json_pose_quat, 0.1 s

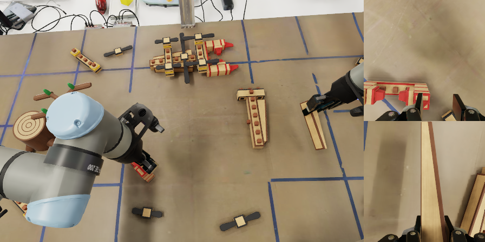R 515 -395 81, -4 38 -93, -18 91 38, 30. L 348 115 181, 3 -17 -98, -69 -72 10, 41. Camera 181 -18 786, 41 5 -91, -2 -100 -7
{"right": {"position": [0.515, -0.395, 0.081], "rotation": [0.003, 0.095, -0.977, -0.193], "gripper": 0.030}, "left": {"position": [0.348, 0.115, 0.181], "rotation": [0.074, 0.926, -0.368, 0.046], "gripper": 0.041}}

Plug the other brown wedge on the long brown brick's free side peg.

{"right": {"position": [0.490, -0.293, 0.101], "rotation": [-0.020, -0.021, -0.939, -0.342], "gripper": 0.000}, "left": {"position": [0.379, 0.009, 0.202], "rotation": [0.182, 0.937, -0.296, 0.047], "gripper": 0.042}}
